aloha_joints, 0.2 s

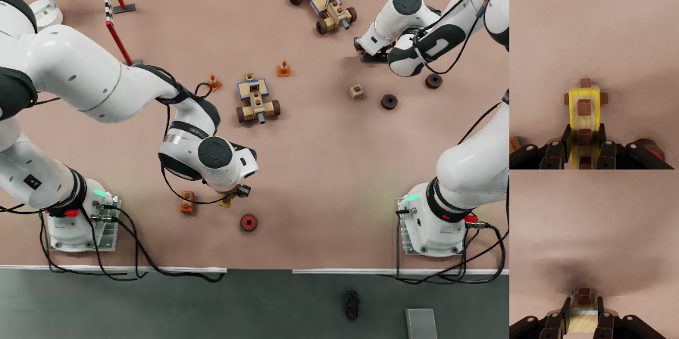R joints 2 25 8 -133 -50 172 -122, 545 -382 18, 26 0 -96, 1 100 0, 32. L joints -38 13 -47 -147 30 155 -92, 18 82 58, 1 -2 -100, -32 -95 1, 31. Camera -264 -1 1123, 31 1 -95, 1 -100 0
[-0.665, 0.230, -0.812, -2.565, 0.518, 2.697, -1.602, 0.35, 0.033, 0.439, 0.138, -2.319, -0.872, 2.995, -2.125, 0.35]

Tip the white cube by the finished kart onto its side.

[-0.669, 0.243, -0.804, -2.566, 0.527, 2.701, -1.606, 0.00, 0.022, 0.431, 0.151, -2.323, -0.858, 2.988, -2.138, 0.00]
